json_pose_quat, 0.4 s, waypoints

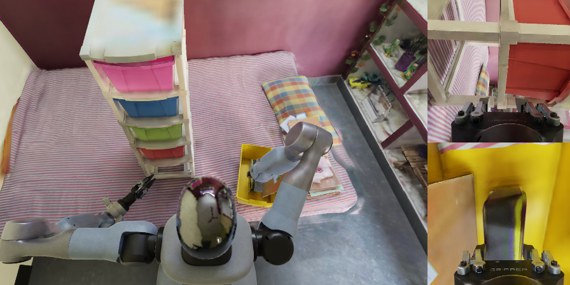R 423 -275 55, 34 -9 -94, 15 99 -4, 55. L 349 270 209, 76 -65 -3, 6 2 100, 42. Camera -111 -1 1313, 52 -3 -86, -1 -100 2
{"right": {"position": [0.423, -0.275, 0.055], "rotation": [0.173, 0.069, 0.982, -0.032], "gripper": 0.055}, "left": {"position": [0.349, 0.270, 0.209], "rotation": [0.642, 0.643, 0.316, 0.272], "gripper": 0.042}}

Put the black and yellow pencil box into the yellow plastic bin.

{"right": {"position": [0.423, -0.273, 0.067], "rotation": [0.173, 0.062, 0.982, -0.030], "gripper": 0.073}, "left": {"rotation": [0.641, 0.644, 0.320, 0.268], "gripper": 0.044}}
